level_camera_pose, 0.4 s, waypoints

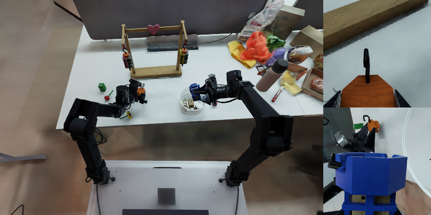R 159 693 452, -90 41 17, 37 90 -21, 38. L -135 817 560, 40 50 77, 89 1 -46, 52. Camera 865, -1 87 48, 100 1 0
R540673363410541517537590479038 L466704390540550577589501454052

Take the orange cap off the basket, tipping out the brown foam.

R540674364411542518530583453000 L466708390539550577589501454010
